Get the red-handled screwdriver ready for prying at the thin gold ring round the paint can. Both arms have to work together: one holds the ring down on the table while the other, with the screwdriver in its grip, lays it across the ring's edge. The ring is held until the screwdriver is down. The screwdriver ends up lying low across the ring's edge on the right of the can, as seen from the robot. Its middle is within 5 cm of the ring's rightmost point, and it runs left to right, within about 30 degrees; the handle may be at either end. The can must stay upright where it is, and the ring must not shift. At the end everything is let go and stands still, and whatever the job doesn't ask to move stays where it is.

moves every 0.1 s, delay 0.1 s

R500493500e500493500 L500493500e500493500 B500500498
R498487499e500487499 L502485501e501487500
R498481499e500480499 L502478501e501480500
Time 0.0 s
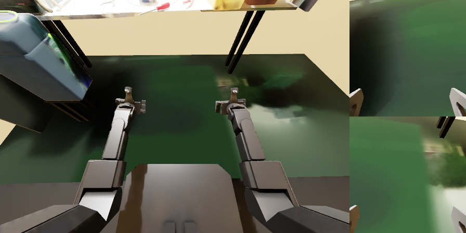C560 R575629350509554584599485500099e582605233 L443629351493554584599513500099e435606234

R498474500e500474500 L501472501e501474500
R498469500e500469500 L501467501e501469500
R498466500e500465500 L501464501e501465500
R498462500e499462499 L502460501e501462500
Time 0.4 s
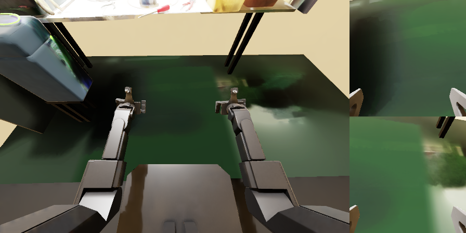C560 R575629350509555583599485500099e582605233 L442629351493555583599513500099e435606234

R498459501e499458499 L501456502e501458500
R499458501e499454499 L501455502e501454500
R499458501e499450499 L500455502e501450500
R498457501e498446499 L500455503e501446500
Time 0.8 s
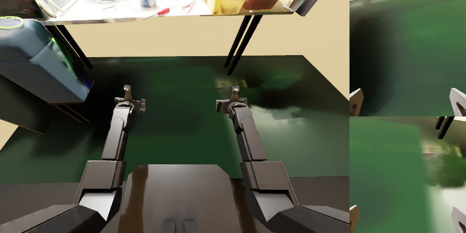C560 R576625350509555583599485499099e583605233 L443626350493556583599512501099e434606234

R497457502e496442499 L500454503e502442500
R496457502e495439499 L500454503e504438500
R496457503e494435499 L500453504e505435500
R496463503e493439499 L500460505e506438500
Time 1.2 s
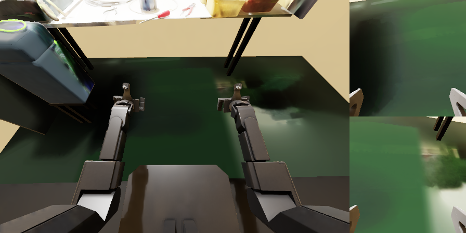C560 R576622349509555583599485499099e584605233 L443622350493556582599512501099e433606234

R496469504e491442499 L500466505e506441500
R496468503e491438499 L500464505e507437499
R497471502e491441499 L500467504e507440499
R496467503e491437499 L501463504e507436499
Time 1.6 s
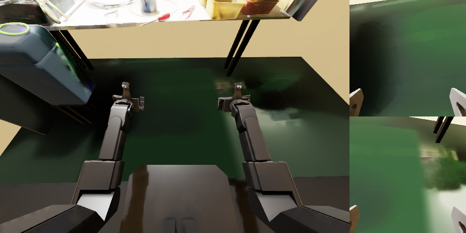C560 R576621350509554583599485499099e584605233 L443622350493555583599512501099e433606234

R496471502e491440499 L500466504e507439499
R496466503e491436499 L500463504e507435499
R496469503e491439499 L500466504e507438499
R496472503e491442499 L500468505e507441499
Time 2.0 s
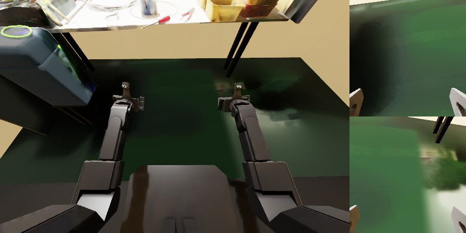C560 R576621349509555583599485499099e584605233 L443622350493556583599512501099e433606234

R496468503e491438499 L500465504e507437499
R496471502e491441499 L500468504e507440499
R496467503e491437499 L500463504e507436499
R497471502e491440499 L500467504e507439499
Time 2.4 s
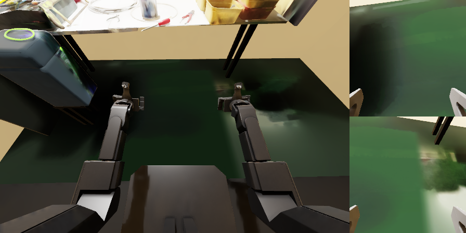C560 R576621350509554583599485499099e584605233 L443622350493555583599512501099e433606234

R497466503e491436499 L500462505e507435499
R497469503e491439499 L500466504e507438499
R497472503e491442499 L500468505e507441499
R497468503e491438499 L500465504e507437499
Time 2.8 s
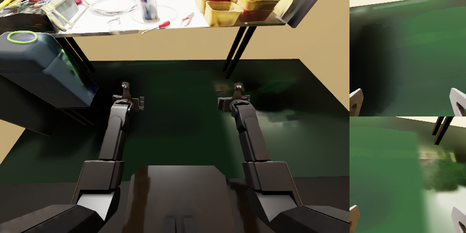C560 R576621350509554584599485499099e584605233 L443621350493555583599512501099e433606234

R497471502e491441499 L500468503e507440499
R497467503e491437499 L500464504e507436499
R497471502e491440499 L500467504e507439499
R497466503e491436499 L500463504e507435499
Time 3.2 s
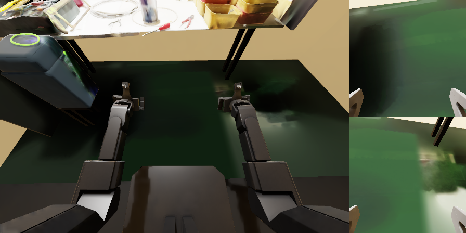C560 R576621350509555583599485499099e584605233 L443622350493555583599512501099e433606234

R497470503e491439499 L500466504e507438499
R497472503e491442499 L500469504e507441499
R497468503e491438499 L500465504e507437499
R497471502e491441499 L500468503e507440499
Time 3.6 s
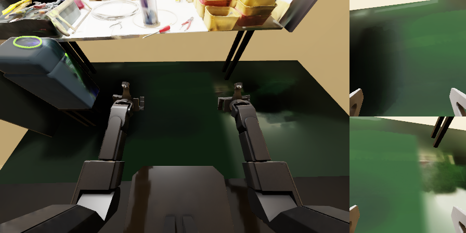C560 R576621350509554583599485499099e584605233 L443621350493555583599512501099e433606234

R497467503e491437499 L500464504e507436499
R497471502e491440499 L500467504e507439499
R497467503e491436499 L500463504e507435499
R497470503e491439499 L500466504e507438499
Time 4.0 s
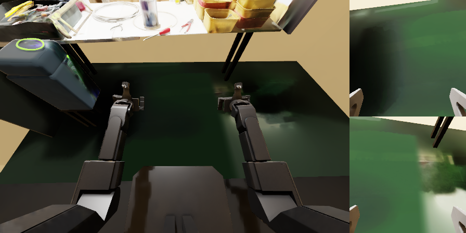C560 R576621349509555583599485499099e584605233 L443622350493556583599512501099e433606234

R497472503e491442499 L500469504e507441499
R497469503e491438499 L500465504e507437499
R497471502e491441499 L500468503e507440499
R497467503e490437499 L500464504e507436499
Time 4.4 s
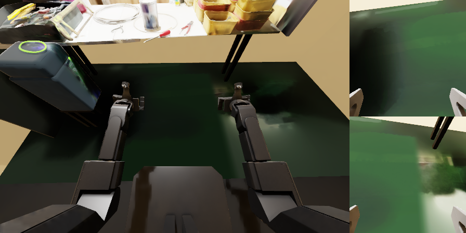C560 R576621350509554584599485499099e584605233 L443621350493555583599512501099e433606234

R497471502e490440499 L500467504e507439499
R497467503e491436499 L500463504e507435499
R498470502e491439499 L500466504e507438499
R496472503e490442499 L500469504e507441499
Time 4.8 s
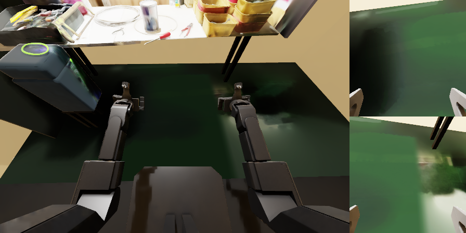C560 R576621349509555583599485499099e584605233 L443622350493556583599512501099e433606234

R497469503e490438499 L500465504e507437499
R497471502e490441499 L500468503e507440499
R497467503e490437499 L500464504e507436499
R497471502e490440499 L500467504e507439499
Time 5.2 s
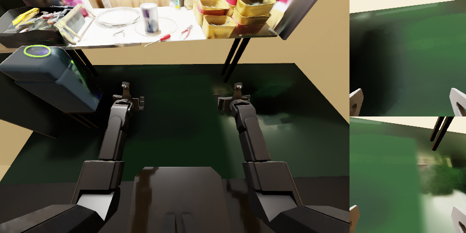C560 R576621350509554583599485499099e584605233 L443622350493555583599512501099e433606234

R497466503e490436499 L500463504e507435499
R497470502e490439499 L500466504e507438499
R497472503e490442499 L500469504e507441499
R497468503e490438499 L500465504e507437499
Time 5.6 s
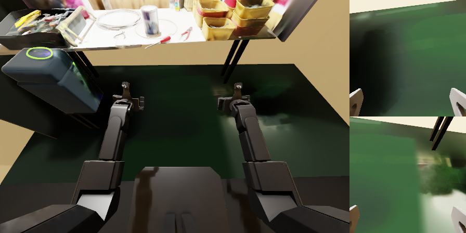C560 R576621350509554584599485499099e584605233 L443621350493555583599512501099e433606234

R497471502e490441499 L500468503e507440499
R497467503e491437499 L500464504e507436499
R497471502e491440499 L500468504e507439499
R496467503e490436499 L500463504e507435499
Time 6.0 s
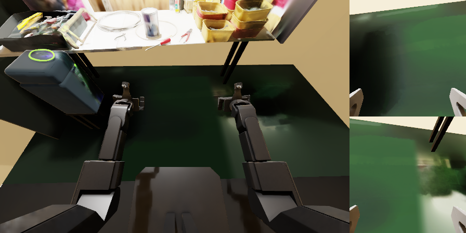C560 R576621350509555583599485499099e584605233 L443622350493555583599512501099e433606234

R497470503e490439499 L500466504e507438499
R497472503e490442499 L500469504e507441499
R497469503e490438499 L500465504e507437499
R498471502e490441499 L500469503e507440499
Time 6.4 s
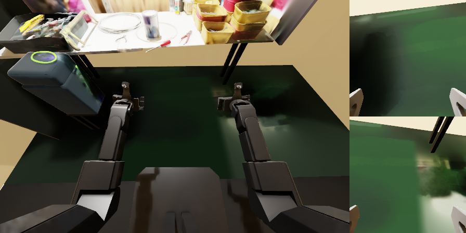C560 R576621350509554584599485499099e584605233 L443621350493555583599512501099e433606234

R497467503e491437499 L500464504e507436499
R498471502e491440499 L500467503e507439499
R497467503e490436499 L500463504e507435499
R497470502e490439499 L500467504e507438499
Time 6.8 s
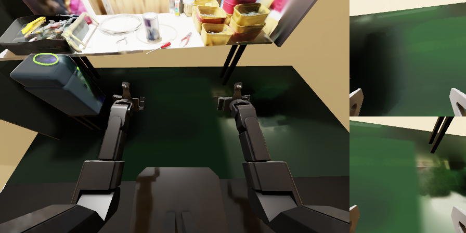C560 R576621350509555583599485499099e584605233 L443622350493556583599512501099e433606234

R497472503e490442499 L500469504e507441499
R497469503e491438499 L500466504e507437499
R498472502e491441499 L500469503e507440499
R496467503e490437499 L500464504e507436499
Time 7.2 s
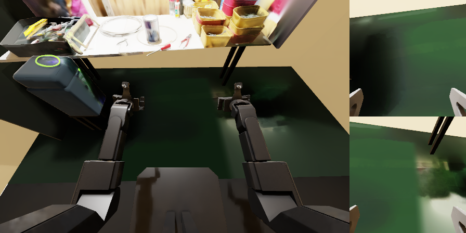C560 R576621350509554584599485499099e584605233 L443621350493555583599512501099e433606234

R497471502e490440499 L500468503e507439499
R497466503e490436499 L500463504e507435499
R497470502e491439499 L500467504e507438499
R497472503e490442499 L500469504e507441499
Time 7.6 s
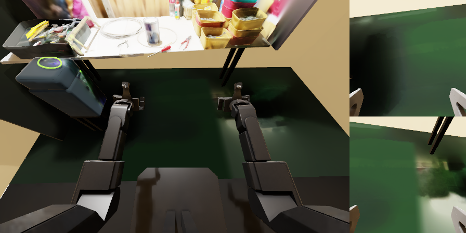C560 R576621349509555583599485499099e584605233 L443622350493556583599512501099e433606234

R497469503e490438499 L500466504e507437499
R497472502e490441499 L500469503e507440499
R497467503e490437499 L500464504e507436499
R497471502e490440499 L500467503e507439499
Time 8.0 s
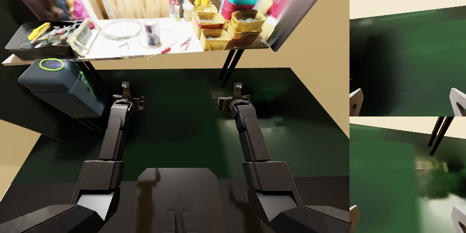C560 R576621350509554583599485499099e584605233 L443621350493555583599512501099e433606234

R497466503e490436499 L500463504e507435499
R497470502e490439499 L500467504e507438499
R497472503e490442499 L500469504e507441499
R497469503e490438499 L500465504e507437499
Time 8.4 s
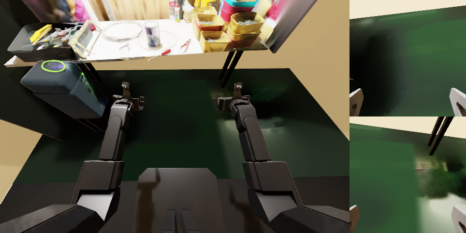C560 R576621350509554584599485499099e584605233 L443621350493555583599512501099e433606234

R498472502e491441499 L500469503e507440499
R497467503e490437499 L500464504e507436499
R497471502e490440499 L500467504e507439499
R497466503e490436498 L500463504e507435499
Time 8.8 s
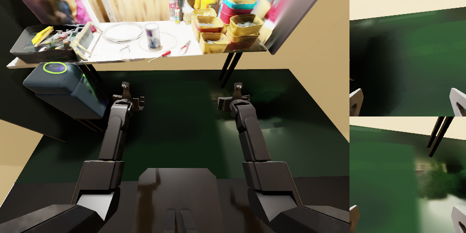C560 R576621350509555583599485499099e584605233 L443622350493556583599512501099e433606234

R498470502e490439499 L500466504e507438499
R497472503e490442499 L500469504e507441499
R498469503e490438499 L500465504e507437499
R498472502e491441499 L500469503e507440499
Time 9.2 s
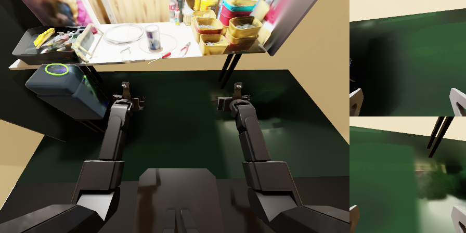C560 R576621350509554584599485499099e584605233 L443621350493555583599512501099e433606234

R497467503e490437499 L500464504e507436499
R497471502e490440499 L500467504e507439499
R497466503e490436499 L500463504e507435499
R497470502e490439499 L500466504e507438499
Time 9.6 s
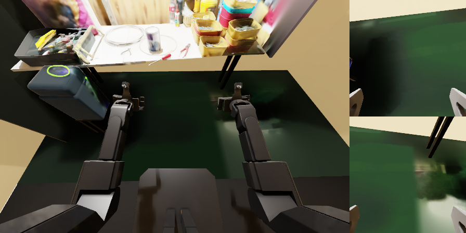C560 R576621350509555583599485499099e584605233 L443622350493556583599512501099e433606234

R497472503e490442499 L500469504e507441499
R497469503e490438499 L500466504e507437499
R498472502e491441499 L500469503e507440499
R497467503e490437499 L500464504e507436499
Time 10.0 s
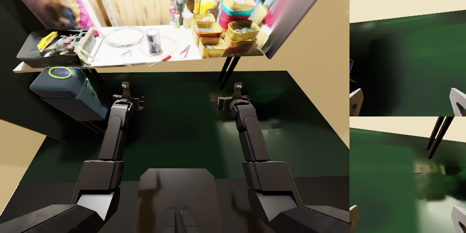C560 R576621350509554584599485499099e584605233 L443621350493555583599512501099e433606234

R497471502e490440499 L500468503e507439499
R497466503e490436499 L500463504e507435499
R497470502e490439499 L500467504e507438499
R497473503e490442498 L500469504e507441499
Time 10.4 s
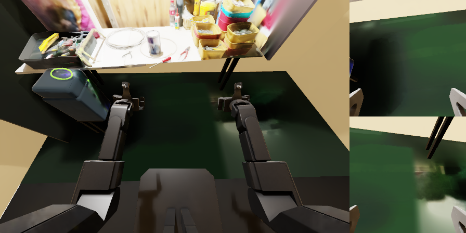C560 R576621349509555583599485499099e584605233 L443622350493556583599512501099e433606234

R497469503e490438498 L500466504e507437499
R497472502e491441499 L500469503e507440499
R497467502e490437498 L500464504e507436499
R497471502e490440499 L500468503e507439499
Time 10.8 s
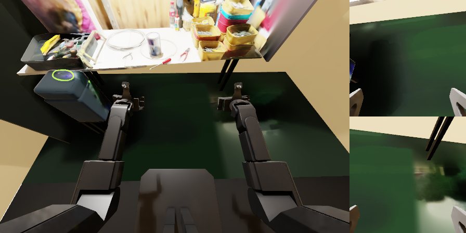C560 R576621350509554583599485499099e584605233 L443621350493555583599512501099e433606234

R497467503e490436499 L500463504e507435499
R498470502e490439498 L500467504e507438499
R497473503e490442498 L500469504e507441499
R498469503e491438498 L500466504e507437499
